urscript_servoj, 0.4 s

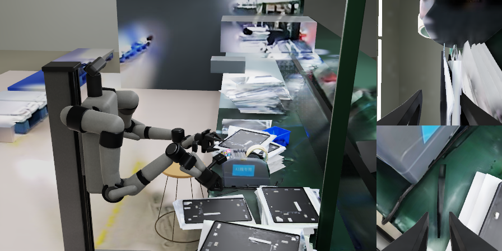R joints 9 5 -9 -138 -65 69 -83, 537 -135 36, 56 40 -72, 57 -82 0, 23. L joints 11 46 -4 -127 -54 -11 -3, 557 139 109, 85 -53 1, 1 0 -100, 38. Torso joints 473. Base. Camera 475 -1673 861, -4 94 -34, 100 4 0
servoj([0.1633, 0.0859, -0.1559, -2.4167, -1.1398, 1.2073, -1.4559]) # right
rq_move(190) # right
servoj([0.1978, 0.8005, -0.0733, -2.2182, -0.9350, -0.1920, -0.0537]) # left
rq_move(147) # left
set_torso([0.473])
set_base([0.000, 0.000, 0.0000])

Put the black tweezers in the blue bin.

servoj([0.1936, 0.0541, -0.1479, -2.3768, -1.0861, 1.1460, -1.3799]) # right
rq_move(191) # right
servoj([0.2817, 0.8603, 0.0123, -2.2815, -0.9013, -0.1920, -0.0306]) # left
rq_move(143) # left
set_base([0.000, 0.000, 0.0003])
